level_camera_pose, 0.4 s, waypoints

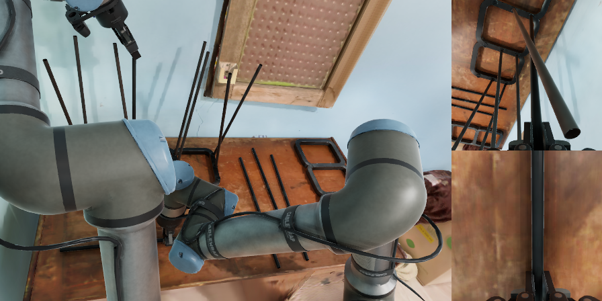R 5 907 516, 1 100 0, 22 0 -98, 11. L -155 486 828, 39 89 25, -53 -1 85, 12. Camera 920, 14 69 71, 98 -20 0
R501727379501600500522500402011 L461622457539589525447499585012

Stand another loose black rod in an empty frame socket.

R501720379500600500522500402000 L461622457539589524447500585046
